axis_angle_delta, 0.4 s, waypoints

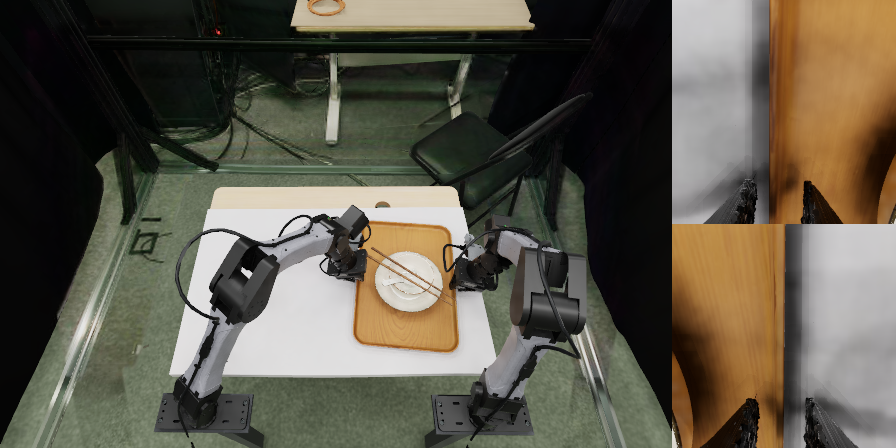R 310 -305 18, 3 35 -94, -10 -93 -35, 24. L 336 -42 18, -4 -34 -94, -10 -93 34, 24. Camera -142 -13 979, 56 3 -83, 1 -100 -3

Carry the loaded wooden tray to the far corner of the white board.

right position: 0.2 0.0 0.2; rotation: -0.18 -0.98 0.00 0.4; gripper: 0.0
left position: 0.0 0.2 0.3; rotation: 0.99 -0.08 0.10 0.3; gripper: 0.0
